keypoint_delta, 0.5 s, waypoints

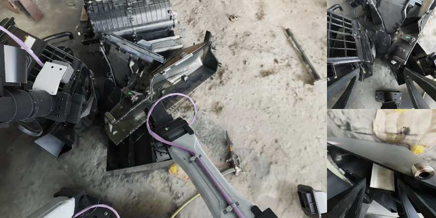R -14 640 132, -20 98 8, 27 13 -95, 63. L -253 432 205, 11 88 47, 97 2 -26, 90. Camera 743, 1 92 39, 100 -1 0

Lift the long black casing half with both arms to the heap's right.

R508472498500499505504500497 L500500500
